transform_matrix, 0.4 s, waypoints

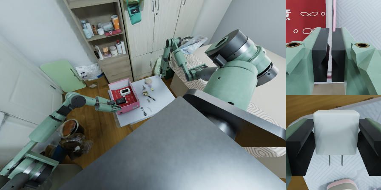R 569 -653 68, 0 0 -100, -88 47 0, 36. L 483 -102 103, -15 -55 -82, -97 25 0, 3. Base. Head -38 55. Camera 95 -40 787, 45 -34 -82, -61 -79 0
right matrix: -0.470 -0.882 -0.002 0.569 -0.882 0.470 -0.002 -0.653 0.003 0.001 -1.000 0.068; gripper: 0.036
left matrix: -0.209 -0.967 -0.145 0.483 -0.794 0.254 -0.553 -0.102 0.571 0.000 -0.821 0.103; gripper: 0.003
base: 0.000 0.000 0.000
head: -0.657 0.966

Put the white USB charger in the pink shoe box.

right matrix: -0.416 -0.910 -0.005 0.593 -0.910 0.416 -0.001 -0.518 0.003 0.004 -1.000 0.112; gripper: 0.031
left matrix: -0.208 -0.967 -0.145 0.483 -0.794 0.253 -0.553 -0.102 0.572 0.000 -0.820 0.103; gripper: 0.000
head: -0.655 0.965
